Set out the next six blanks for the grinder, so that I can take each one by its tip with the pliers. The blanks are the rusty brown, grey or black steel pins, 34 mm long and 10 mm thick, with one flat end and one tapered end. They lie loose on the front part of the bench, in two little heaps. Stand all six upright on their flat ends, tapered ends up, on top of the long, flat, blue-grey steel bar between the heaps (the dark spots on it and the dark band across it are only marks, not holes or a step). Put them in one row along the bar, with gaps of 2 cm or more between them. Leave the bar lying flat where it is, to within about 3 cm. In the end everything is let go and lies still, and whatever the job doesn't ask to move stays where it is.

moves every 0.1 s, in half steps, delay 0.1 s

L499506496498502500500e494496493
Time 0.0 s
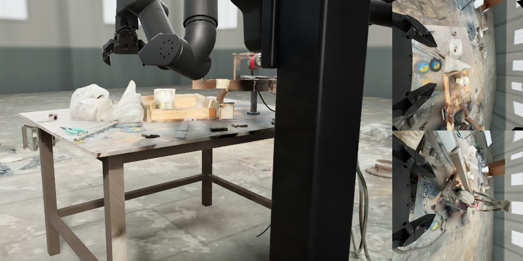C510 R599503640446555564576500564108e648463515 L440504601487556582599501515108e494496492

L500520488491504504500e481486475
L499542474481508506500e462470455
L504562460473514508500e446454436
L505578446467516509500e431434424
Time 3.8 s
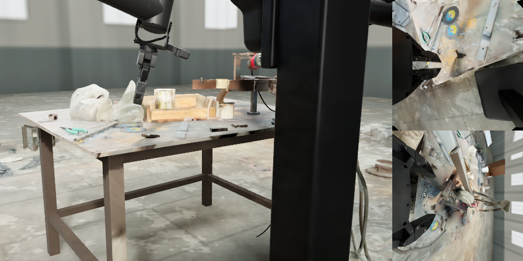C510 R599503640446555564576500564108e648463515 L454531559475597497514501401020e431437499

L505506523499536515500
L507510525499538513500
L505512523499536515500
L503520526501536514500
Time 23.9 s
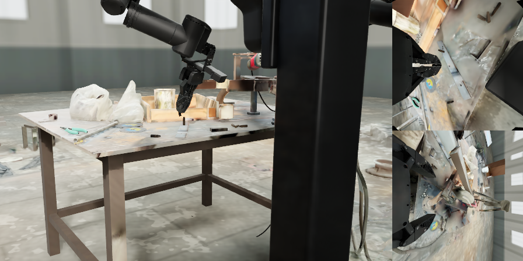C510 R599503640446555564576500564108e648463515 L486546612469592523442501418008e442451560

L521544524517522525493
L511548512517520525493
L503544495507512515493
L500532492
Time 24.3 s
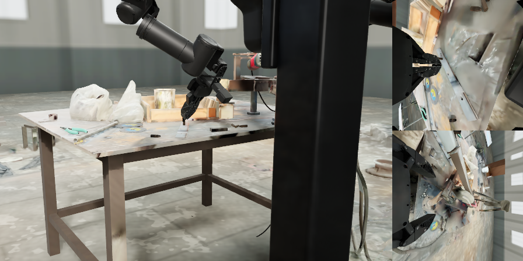C510 R599503640446555564576500564108e648463515 L490554617459582539431500428008e452458570

L500518498
L502514500
L500512498
L500510498
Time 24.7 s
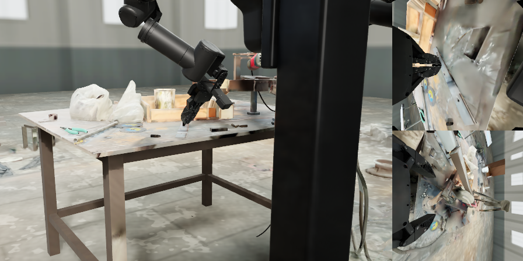C510 R599503640446555564576500564108e648463515 L490557617458582540431500428009e453460570

L500506498498498500514
L502504498498500500511
L502502498500500500509
hold
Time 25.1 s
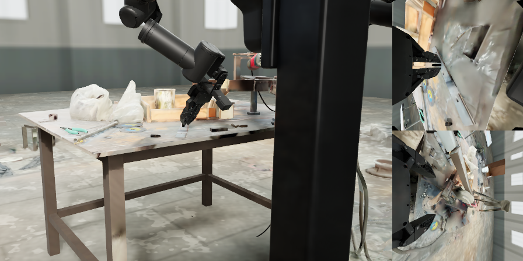C510 R599503640446555564576500564108e648463515 L490557617458582539431500428017e453460570

hold
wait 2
L507466492
L515432485
L513448495
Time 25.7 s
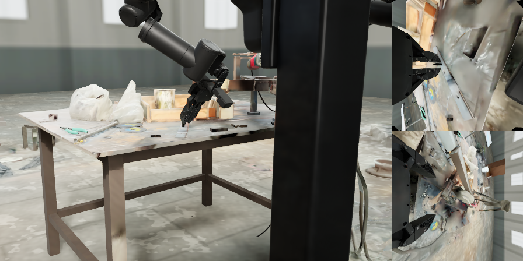C510 R599503640446555564576500564108e648463515 L491553615458582539431499427018e453459570

L504482501
hold
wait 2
L490498492497490496500
L482498481497480495500
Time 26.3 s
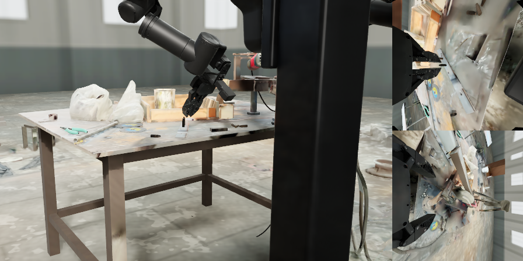C510 R599503640446555564576500564108e648463515 L491549614458582538432499427018e452456571

L472498463496474493500
L464502446494474493500
L467502450494478493500e483492485
L467502450496480493500e480490484
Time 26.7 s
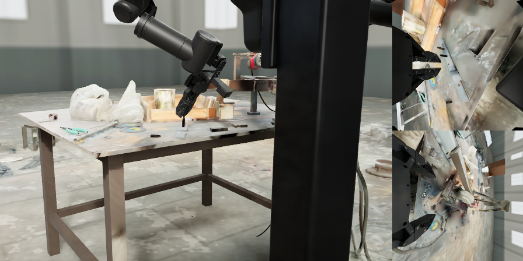C510 R599503640446555564576500564108e648463515 L485549606456585528446500416018e449456567

L458498447497478495500
L453502440497476495500
L474502463497486495500
L475506458497484495500
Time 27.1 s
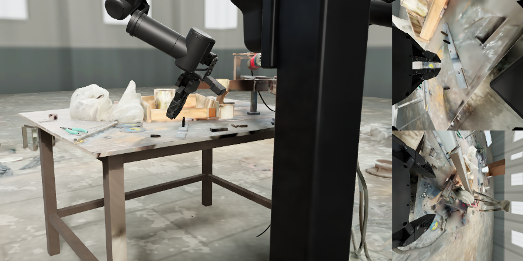C510 R599503640446555564576500564108e648463515 L477549596456587520459500409018e444455561

L465506450498478492500
L459508441496476493500
L475506458497484495500
L481506469499486494500
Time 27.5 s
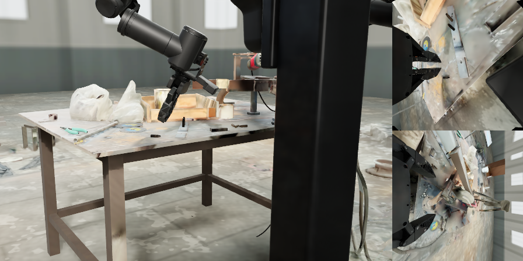C510 R599503640446555564576500564108e648463515 L470550587457590512472500404018e438454552

L477508466499484494500
L477510466499484494500
L482508473499488496500
L487506478499490496500
